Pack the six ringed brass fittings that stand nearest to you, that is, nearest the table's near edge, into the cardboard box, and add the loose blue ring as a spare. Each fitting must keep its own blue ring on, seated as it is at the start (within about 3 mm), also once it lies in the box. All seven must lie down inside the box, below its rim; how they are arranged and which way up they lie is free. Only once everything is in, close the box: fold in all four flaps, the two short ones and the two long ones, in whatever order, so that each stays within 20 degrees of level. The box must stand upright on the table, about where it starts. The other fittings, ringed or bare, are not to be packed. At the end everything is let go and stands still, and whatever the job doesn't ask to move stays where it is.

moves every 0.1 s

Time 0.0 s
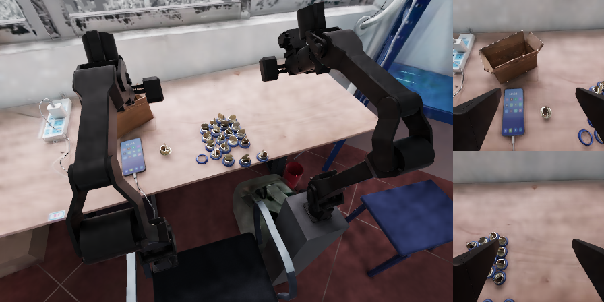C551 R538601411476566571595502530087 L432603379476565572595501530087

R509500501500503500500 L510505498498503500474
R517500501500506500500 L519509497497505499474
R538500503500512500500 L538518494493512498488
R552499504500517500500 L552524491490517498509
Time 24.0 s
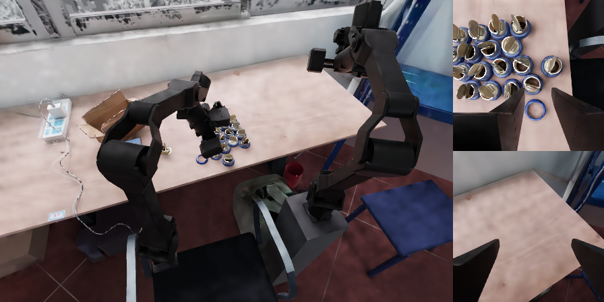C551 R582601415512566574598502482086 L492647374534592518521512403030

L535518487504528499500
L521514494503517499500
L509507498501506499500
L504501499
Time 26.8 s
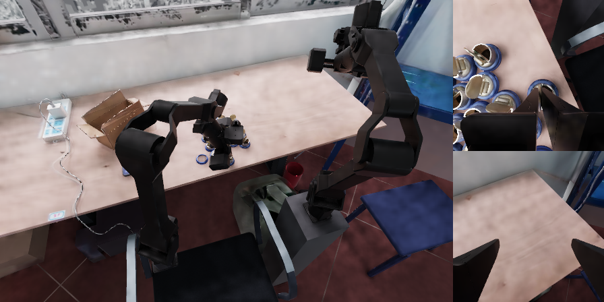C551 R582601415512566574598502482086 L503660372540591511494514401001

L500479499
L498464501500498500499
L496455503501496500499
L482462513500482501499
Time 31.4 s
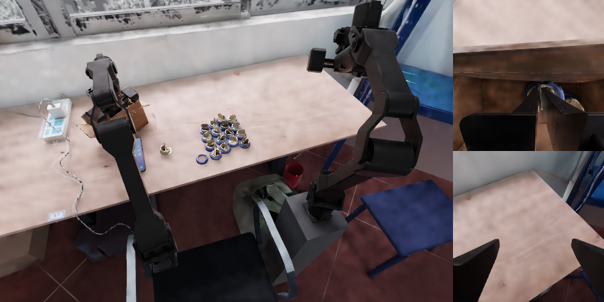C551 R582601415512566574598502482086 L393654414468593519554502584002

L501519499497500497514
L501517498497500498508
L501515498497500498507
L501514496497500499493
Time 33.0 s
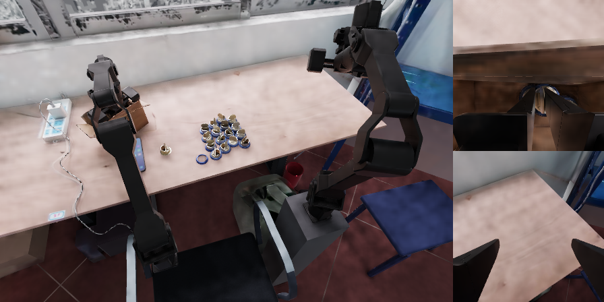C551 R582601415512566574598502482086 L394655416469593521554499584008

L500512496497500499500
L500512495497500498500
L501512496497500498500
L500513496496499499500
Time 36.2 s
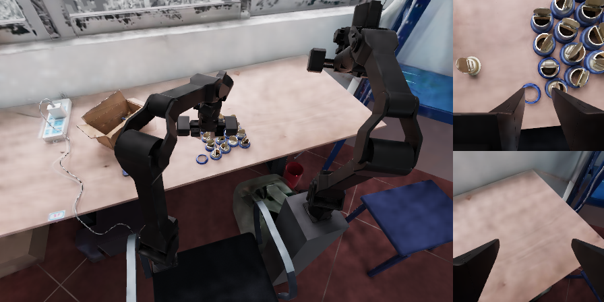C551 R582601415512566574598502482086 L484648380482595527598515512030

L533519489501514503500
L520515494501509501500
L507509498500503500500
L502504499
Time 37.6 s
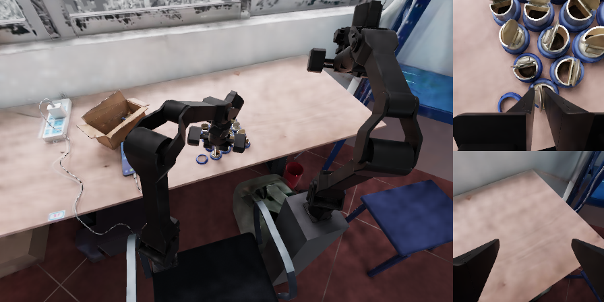C551 R582601415512566574598502482086 L489660381484593533598518495005

L500500499500500500491
hold
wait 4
L500490499
L499480499
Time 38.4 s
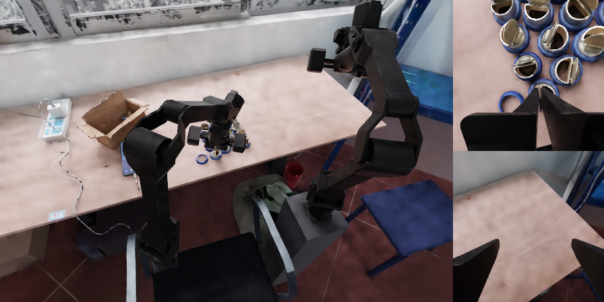C551 R582601415512566574598502482086 L489660380484593533598519495001

L498464501501499499499
L496455502501498499500
L481461512503491499499
L467473521504484499499
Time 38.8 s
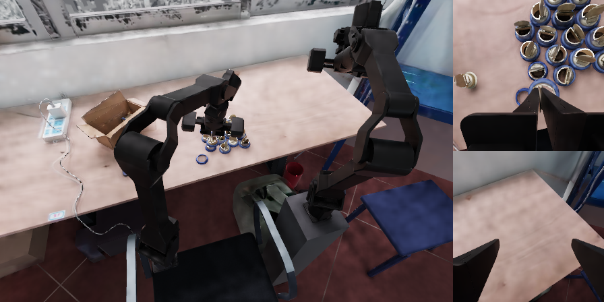C551 R582601415512566574598502482086 L484643383482593533598517504001

L452481529506477499499
L444482534508474499500
L442482536509473499499
L442483536508474499500
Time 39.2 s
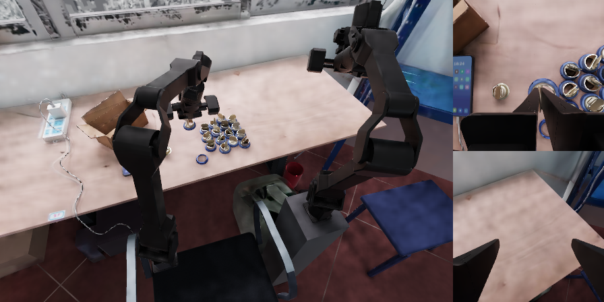C551 R582601415512566574598502482086 L463637397471589535591515540001

L442482536508475499499
L441482536509476499499
L441483536509477500499
L441486536509478500499
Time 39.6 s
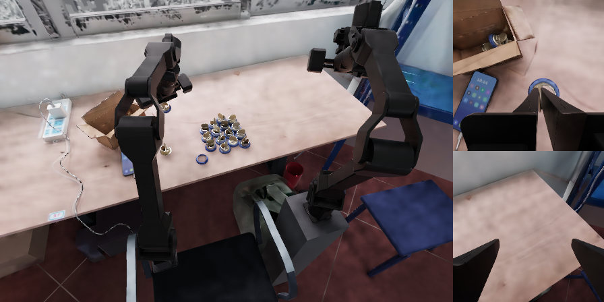C551 R582601415512566574598502482086 L442632410461586533575509565001

L445489534508481500500
L448492531508482501499
L463495522507487501499
L478497515507493501499
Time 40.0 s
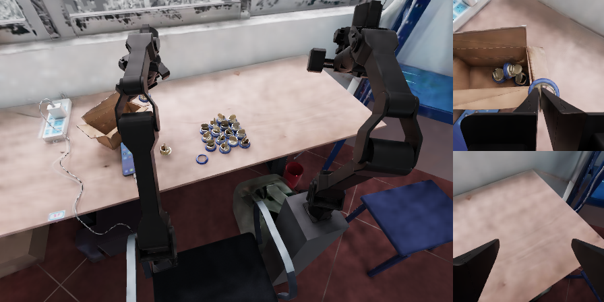C551 R582601415512566574598502482086 L421629422451581532556501583001

L490499507504497501499
L496500503
hold
hold
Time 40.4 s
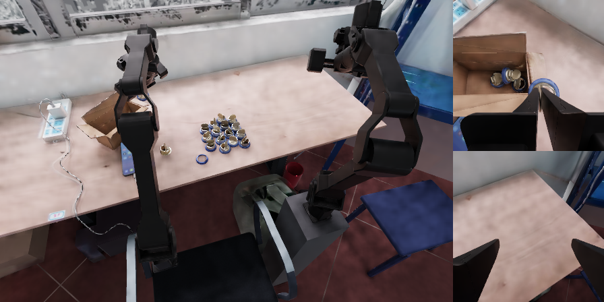C551 R582601415512566574598502482086 L420629424450580533555500584001

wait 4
L491500496499500499507
L484502492498500498500
L467505484495499496500
L455509477493499495500
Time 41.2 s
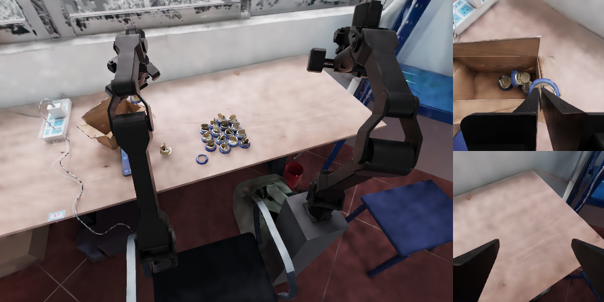C551 R582601415512566574598502482086 L411631419453584529554501584001

L461522481492500493500
L473535488492500491500
L490541497493501490500
L496544499494500490500
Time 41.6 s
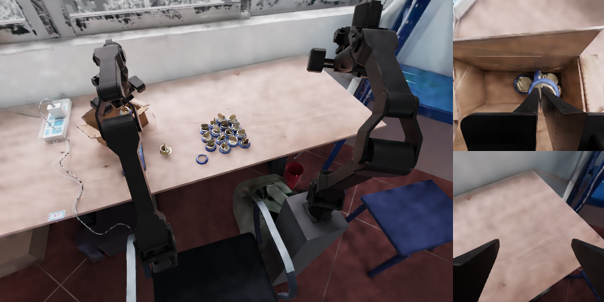C551 R582601415512566574598502482086 L401644414464591520554503584001

L500531501496500494500
L500522500497500496500
L500514501498500497500
L501516500498500497500
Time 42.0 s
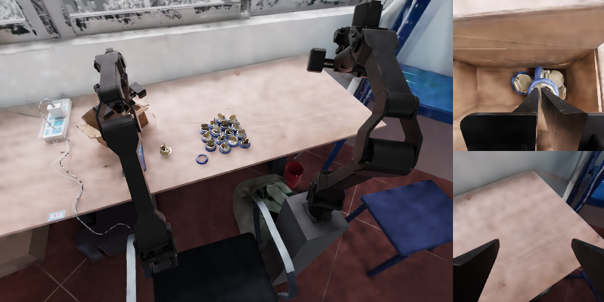C551 R582601415512566574598502482086 L401650415468593517554503584002

L501518500498500497500
L501519500497500497500
L501516499497501497514
L501514499498500498508
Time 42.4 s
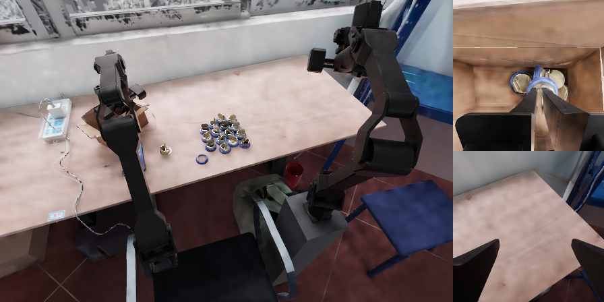C551 R582601415512566574598502482086 L401651415470594517554502584010

L501512499
L501511499
L500510497
L500511497497500499500
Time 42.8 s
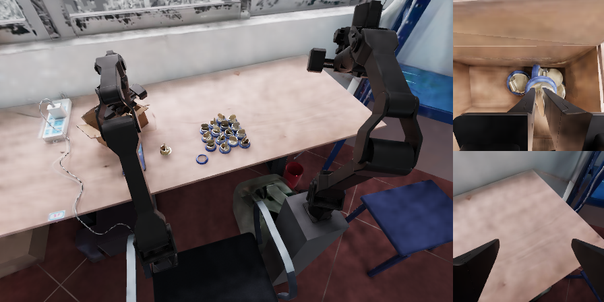C551 R582601415512566574598502482086 L402652415471594518554500584008

L499511498
L499510498
L501510497
L500510497
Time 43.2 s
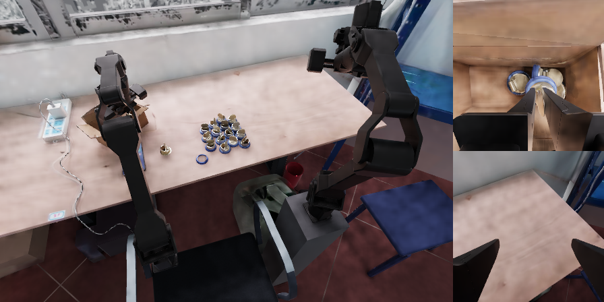C551 R582601415512566574598502482086 L402652415471594518554501584008

L499511498
L500501496498500501500
L500492494499499503500
L507478492500499504500
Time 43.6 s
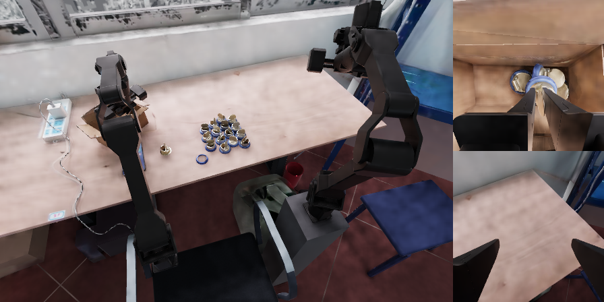C551 R582601415512566574598502482086 L402651414469594516554503584008

L514463491501500505500
L527465492501505504500
L537477492500510502500
L552492490498517501500
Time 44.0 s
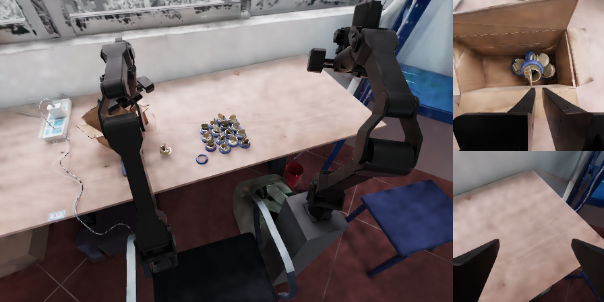C551 R582601415512566574598502482086 L413639411466592520561505579008

L562499489497523501500
L567503488497526501522
L566505488497526501522
L565507488497526502511
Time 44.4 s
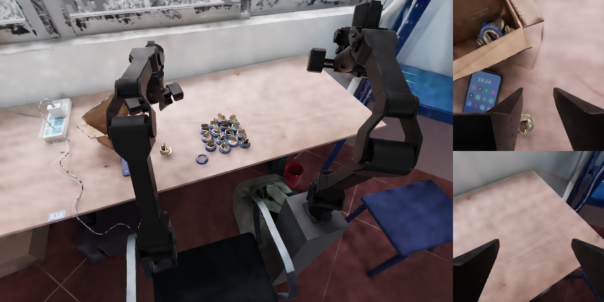C551 R582601415512566574598502482086 L436639407473593526582508557035

L566508488497527502500
L567507488498528502500
L566508487497528502500
L566508487498528502500
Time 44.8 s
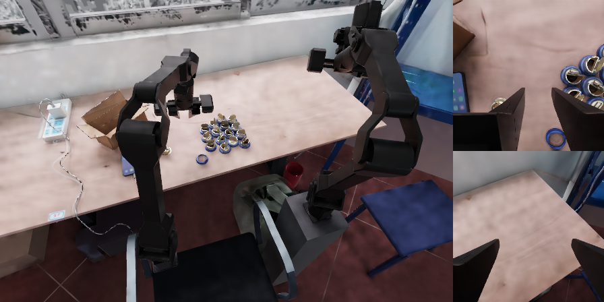C551 R582601415512566574598502482086 L465642401483593532598512517030

L566508487498528502500
L566508487498528502500
L566507488499529502500
L566507488499529502500
